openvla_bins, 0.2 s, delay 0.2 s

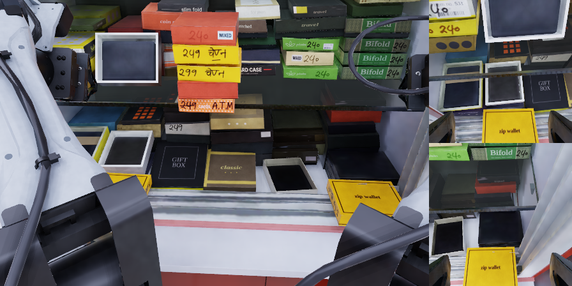R 310 -75 472, 8 -1 100, 100 1 -8, 78. L -227 -91 520, 9 1 100, 99 5 -9, 72. Camera 504, 0 -85 -53

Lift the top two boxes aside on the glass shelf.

107 124 129 139 114 122 199 140 125 126 139 142 131 185
